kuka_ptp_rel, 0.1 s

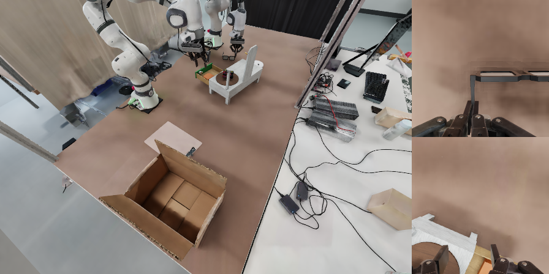R joints 2 -35 33 -149 22 122 100, 325 -288 284, 7 6 -100, -98 -15 -8, 57. L joints -21 -1 -7 -167 -3 168 44, 302 369 45, 1 -3 -100, -94 -35 0, 4. Camera 853 -1111 864, -31 50 -81, 86 51 -2

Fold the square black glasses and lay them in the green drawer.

R: PTP_REL {A1 2.97, A2 0.37, A3 -0.22, A4 0.06, A5 1.74, A6 3.69, A7 -4.16}
R: GRIP(67.9)
L: PTP_REL {A1 -1.73, A2 -1.16, A3 0.69, A4 1.11, A5 -3.25, A6 -1.44, A7 3.05}
L: GRIP(0.0)
